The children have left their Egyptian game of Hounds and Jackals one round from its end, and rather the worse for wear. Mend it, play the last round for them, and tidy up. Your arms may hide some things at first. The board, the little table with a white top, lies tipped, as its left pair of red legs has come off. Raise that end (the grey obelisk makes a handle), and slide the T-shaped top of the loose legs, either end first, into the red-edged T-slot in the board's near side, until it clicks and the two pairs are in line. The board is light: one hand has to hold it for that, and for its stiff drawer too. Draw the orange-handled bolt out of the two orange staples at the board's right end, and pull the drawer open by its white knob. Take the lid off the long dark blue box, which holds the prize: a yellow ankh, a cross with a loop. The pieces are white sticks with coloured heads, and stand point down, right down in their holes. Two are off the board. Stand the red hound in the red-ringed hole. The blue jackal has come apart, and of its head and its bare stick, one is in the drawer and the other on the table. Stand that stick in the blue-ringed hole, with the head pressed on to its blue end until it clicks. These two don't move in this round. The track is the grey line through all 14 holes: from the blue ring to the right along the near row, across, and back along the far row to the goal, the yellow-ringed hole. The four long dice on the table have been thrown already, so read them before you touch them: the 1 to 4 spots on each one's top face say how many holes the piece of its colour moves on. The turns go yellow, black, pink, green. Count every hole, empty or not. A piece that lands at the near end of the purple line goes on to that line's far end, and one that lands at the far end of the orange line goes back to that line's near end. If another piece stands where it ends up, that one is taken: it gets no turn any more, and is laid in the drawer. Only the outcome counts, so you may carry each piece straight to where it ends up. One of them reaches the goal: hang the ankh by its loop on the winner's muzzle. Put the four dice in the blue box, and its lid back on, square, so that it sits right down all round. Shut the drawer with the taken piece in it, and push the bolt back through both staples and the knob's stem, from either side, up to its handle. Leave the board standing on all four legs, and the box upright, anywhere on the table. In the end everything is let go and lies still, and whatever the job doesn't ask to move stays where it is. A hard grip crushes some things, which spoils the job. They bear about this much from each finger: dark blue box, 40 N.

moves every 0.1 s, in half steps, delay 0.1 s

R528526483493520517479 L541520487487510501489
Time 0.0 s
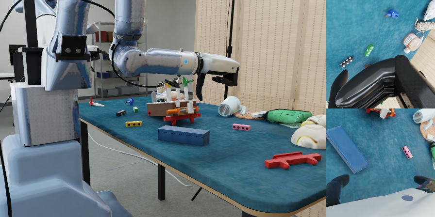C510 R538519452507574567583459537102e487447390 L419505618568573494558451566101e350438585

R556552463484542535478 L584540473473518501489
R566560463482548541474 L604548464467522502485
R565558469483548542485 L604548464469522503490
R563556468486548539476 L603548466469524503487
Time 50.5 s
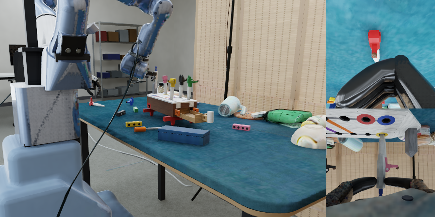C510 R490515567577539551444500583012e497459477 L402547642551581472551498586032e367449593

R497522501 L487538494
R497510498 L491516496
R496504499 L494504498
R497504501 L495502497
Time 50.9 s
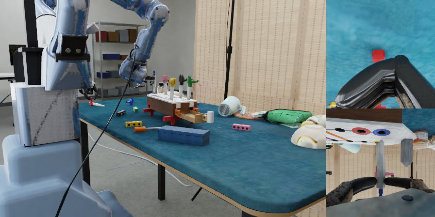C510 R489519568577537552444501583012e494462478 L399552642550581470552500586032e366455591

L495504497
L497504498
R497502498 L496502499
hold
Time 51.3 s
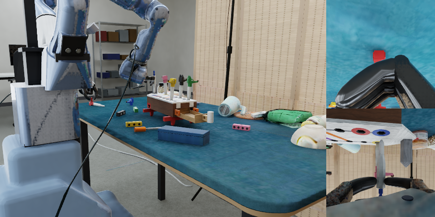C510 R489519568577537552444501583012e494462478 L399553642550581470551500586032e366455591

hold
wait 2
R500504500
R500510500
R500514500
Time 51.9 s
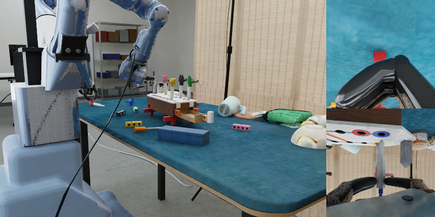C510 R489519568577538552444501583012e494463478 L399553642550581470551500586032e366455591

R500514500
R499510502
R499510502
R500512500
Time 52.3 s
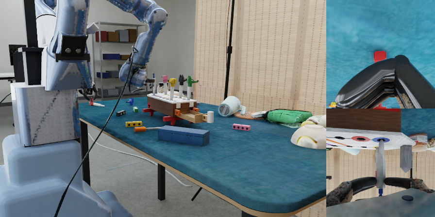C510 R489522568577537552444501583012e493465478 L398553642550581470551500586032e366455591

R500510500
R500504500
hold
hold
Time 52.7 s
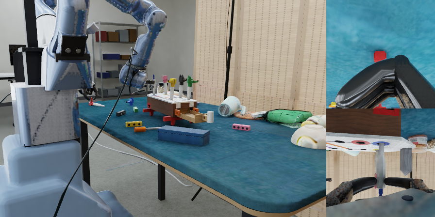C510 R489523568577537552444501583012e493466478 L398553642550581470551500586032e366455591

hold
R500508500
R500516500
R500522500501500503492
R500520500
R500512500500500500521
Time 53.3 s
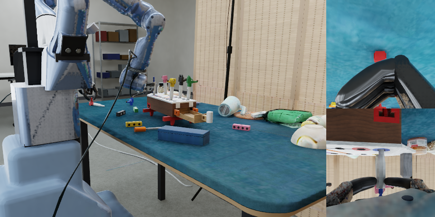C510 R489526568576538552444500583012e491468477 L398553642550581470551500586032e366455591

R500504500500500500521
R500500500500500500513
R500500500500500500505
hold
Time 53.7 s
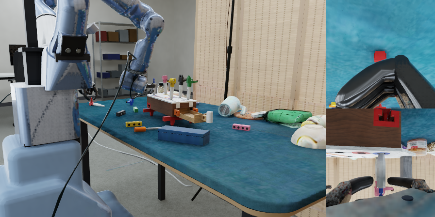C510 R489527568576538552443500582023e491469477 L398553642550581470551500586032e366455591

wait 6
R474486482
R448472462
R484452453492496512506
R538440451486494517506
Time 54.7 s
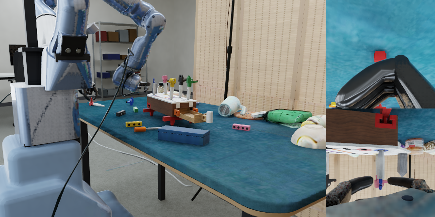C510 R483524563575540553442501582024e493465476 L398553642550581470551500586032e366455591

R581424451483494515507
R584426448482492516506
R598436453479500517506
R606452458473506518505
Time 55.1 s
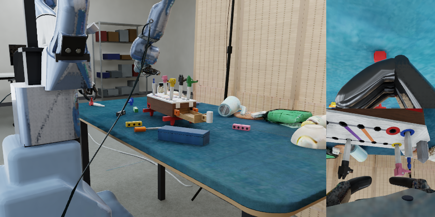C510 R496512553565558549439502579028e505442468 L398553642550581470551500586032e366455591

R612474467470514523500
R617490473467520524500
R579514486479512510500
R541528497492504497500
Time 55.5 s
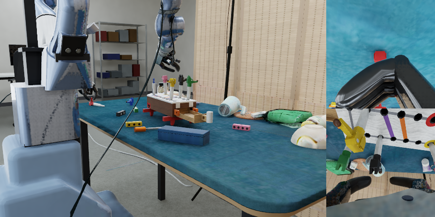C510 R516509546556578529446508584030e506423462 L398553642550581470551500586032e366455591

R506530499
R501512498
hold
hold
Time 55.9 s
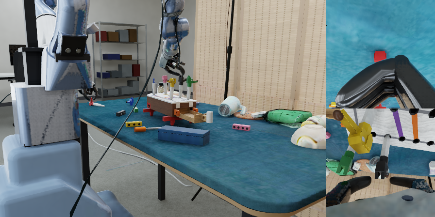C510 R518513546556578526446510584030e506425463 L398553642550581470551500586032e366455591

R502510501501502503500
R502522501501506503500
R501530503499508502500
R498530503499508504500
R499518502
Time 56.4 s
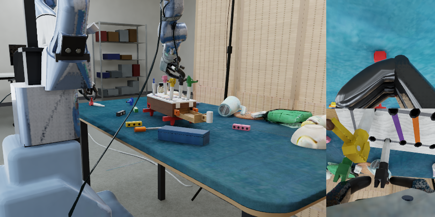C510 R519517546556579524450510586030e506428463 L398553642550581470551500586032e366455591

R499506502
R501498503501500498467
R499498502501500498467
R499498502500500500489
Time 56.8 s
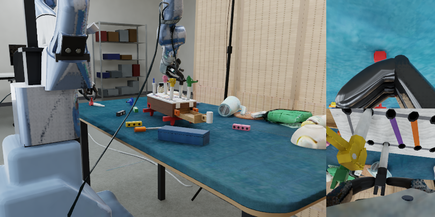C510 R519519546556579523451510586015e507430464 L398553642550581470551500586032e366455591

R500500500500500500489
R500500500500500500489
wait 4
R496500502499500497490
R493500503497500493490
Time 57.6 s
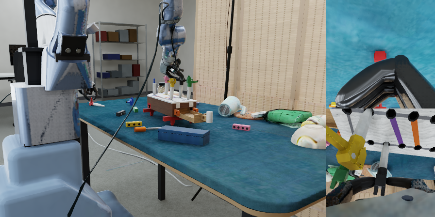C510 R519519546557579523451510586015e506430464 L398553642550581470551500586033e366455591

R492500502498500492490
R492500502498500492490
R494490501
R497482501
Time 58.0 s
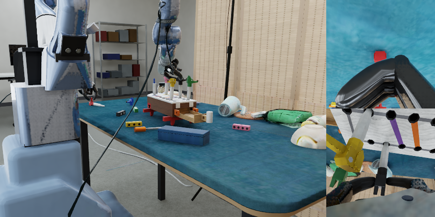C510 R517519546561576522451514586015e506429465 L398553642550581470551500586033e366455591

R501468503
R502460501
R502450501
R502444501
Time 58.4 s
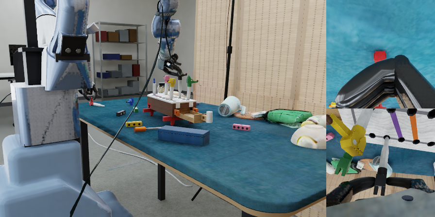C510 R517512546561576522451514586015e505423463 L398553642550581470551500586033e366455591

R510424475507502514490
R519406450514502529490
R535400434517504531490
R535402434519506530490
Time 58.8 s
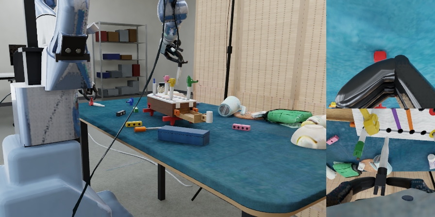C510 R518498540548584526451501587015e504413453 L398553642550581470551500586033e366455591

R531440429517516531490
R528472427518526534490
R518524420516540540490
R516552419518548541490
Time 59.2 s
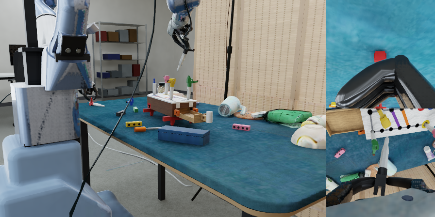C510 R524488526531589532466479592015e504410439 L398553642550581470551500586033e366455591

R506572417517550546490
R506572420517550546490
R505572421517550546490
R507572422516550545490
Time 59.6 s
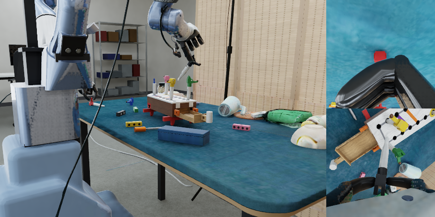C510 R526501510515593535508464593015e509424430 L398553642550581470551500586033e366455591

R512582443515550539490
R520592463515548535490
R521598487515540527490
R523598499513536521490
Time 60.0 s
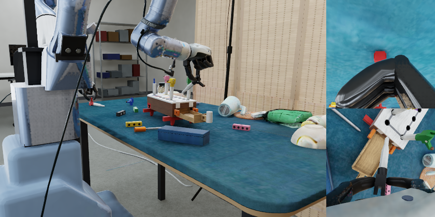C510 R530518499504591541548462579015e510442425 L398553642550581470551500586033e366455591

R510578507511520515490
R501558506512506508490
R502530501506500502490
R498512499
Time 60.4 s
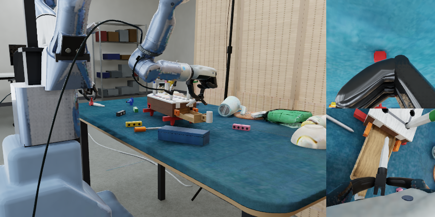C510 R532531500502588548560461570015e508458426 L398553642550581470551500586033e366455591

hold
hold
R497516501506496492490
R494530501512492482490
R492540502514492480490
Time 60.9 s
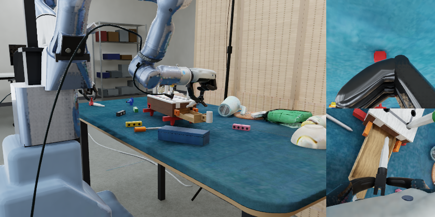C510 R532533500504586551557456569015e506463426 L398553642550581470551500586033e366455591

R491536503515492481490
R490528510516496491490
R490524515516498501490
R493520510515500506490
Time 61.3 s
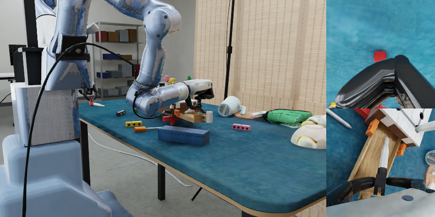C510 R530540502509579560550444566015e499476427 L398553642550581470551500586033e366455591

R500518500514500505490
R502516497514500507490
R502516497515500506490
R501510498508502503514
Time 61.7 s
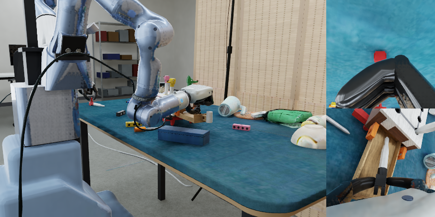C510 R530544502504572569554440560015e494483428 L398553642550581470551500586033e366455591

R500504500501502498514
R502500501500500500512
R502500501500500500505
hold
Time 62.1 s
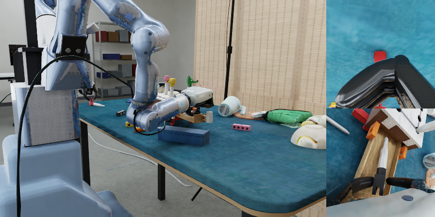C510 R530545502504571570554439558019e492485428 L398553642550581470551500586033e366455591

hold
hold
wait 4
R490492493500500500509 L502514501
R479484488500500500509 L502526501
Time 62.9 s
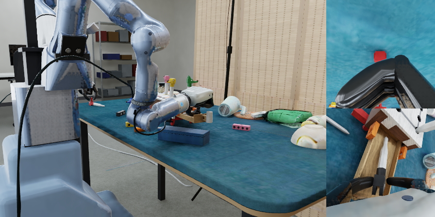C510 R530544502504571570554439558021e492485428 L399553642550581470551500586033e366456591

R476470486500500500511 L499534497
R476464486500498500508 L498534499499500502500
R479444498499490497506 L501522498
R482430512496484492500 L501510498
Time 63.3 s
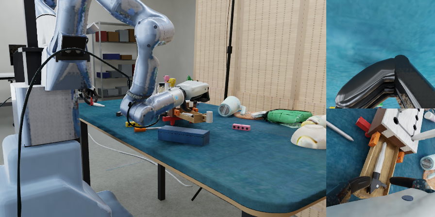C510 R525538500504571570553439559030e496480425 L399559642549581470551501586033e366461589

R480426540489466480505 L500502500502500501464
R477436559483450472500 L498500499502500501464
R477442566479444467505 L500500500500500500485
R477442566480444465500 L499500502500500500485
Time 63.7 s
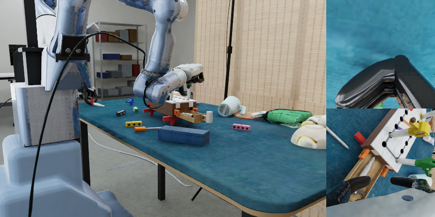C510 R521525509497577564526439575032e505465429 L399560642549582470552501586019e366462589

R476444564480442465505 L499500502500500500485
R479450559478444465500
R483460549474446463500
R483468542475446461500
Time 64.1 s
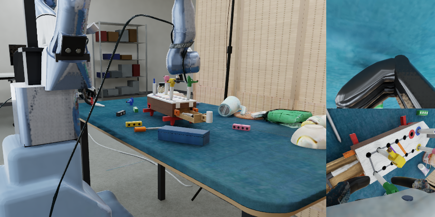C510 R516514522493586550480450584034e511446441 L399560642549582470552500586019e366462589

R485478533475446461500
R485484529473448462500
R488488525473450462500
R488488525476452464500
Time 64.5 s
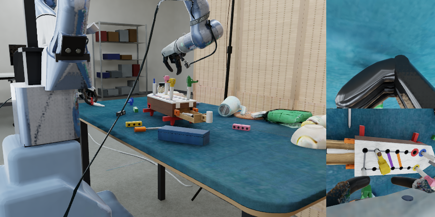C510 R511510529500595531440475576034e510432453 L399560642549582470552500586019e366462589

R492498519483462472500
R493508514489472480500
R493526503492486490500
R497530501498496496500
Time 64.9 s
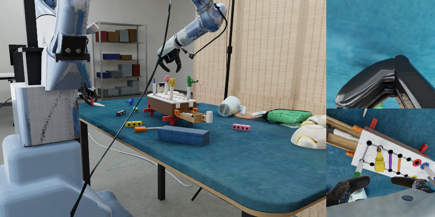C510 R510509533510597522421494561034e507428463 L399560642549582470552500586019e366462589

R498524496
R499510497
hold
hold
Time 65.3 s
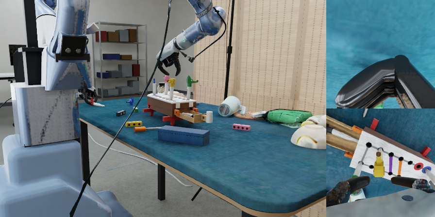C510 R509513533511597522420496560034e507431464 L399560642549582470552500586019e366462589

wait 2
R501514498
R502528497502498501500
R501534496
R499532497
R498518499
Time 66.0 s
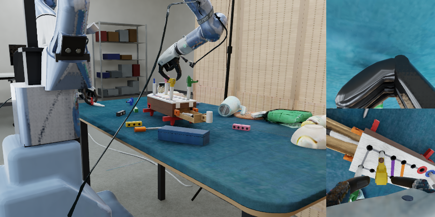C510 R510518532511597522420495560034e507435464 L399560642549582470552500586019e366462589

R498508499
R498500499502498501463
R498500499502498501463
R500500500500498500486
